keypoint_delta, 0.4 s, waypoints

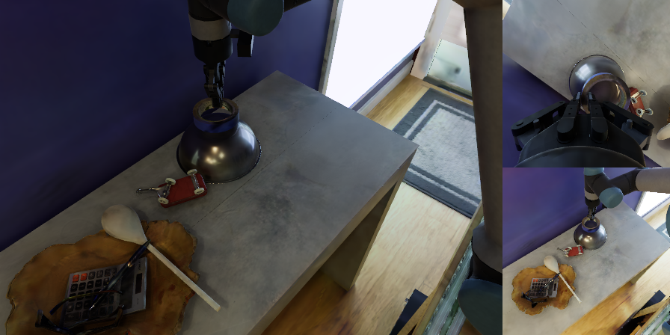R -73 537 671, 1 100 -1, -7 0 -100, 13. Camera 662, 0 75 66, 100 0 0

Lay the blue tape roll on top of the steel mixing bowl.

R499513500498499488500499514
